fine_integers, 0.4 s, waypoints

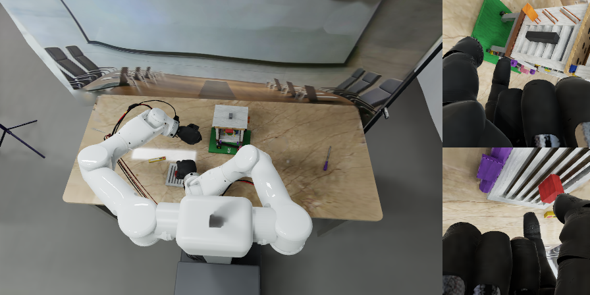R 348 212 57, 5 70 -71, -100 7 0, 30, tips 5 -127 189, 9 -166 190, -3 -130 114, 11 -124 105, 25 -126 96. L 500 139 181, 52 -4 -85, -22 -97 -9, 25, tips -15 140 200, -14 162 188, -25 138 99, -4 131 97, 12 130 94. Camera -166 -34 1308, 47 3 -88, 5 -100 -1
34815,21249,5742,-16917,18222,6899,2967,516,-12737,18864,900,-16588,18952,-336,-13031,11407,1111,-12391,10525,2499,-12647,9647,49980,13923,18061,-29795,3691,-8472,2492,-1482,13973,20019,-1360,16242,18760,-2465,13817,9879,-382,13050,9737,1170,12957,9368

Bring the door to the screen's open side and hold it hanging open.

34951,21723,5942,-16851,18163,6924,3194,545,-12723,18859,918,-16555,18935,-337,-13031,11406,1110,-12392,10523,2490,-12650,9636,50001,13900,18078,-29793,3692,-8486,2698,-1431,13979,20009,-1333,16190,18736,-2466,13818,9879,-383,13050,9736,1169,12957,9367
